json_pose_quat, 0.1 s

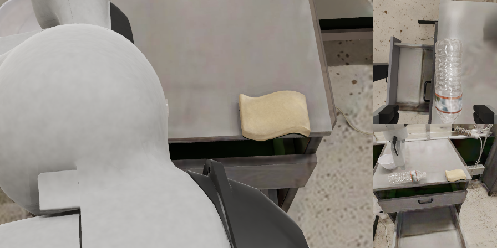R 564 112 150, -1 0 -100, 99 14 -1, 76. Camera 140 -24 905, 45 1 -89, 2 -100 0
{"arm": {"position": [0.564, 0.112, 0.150], "rotation": [0.002, -0.657, -0.754, 0.002], "gripper": 0.076}}

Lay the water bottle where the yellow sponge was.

{"done": true}
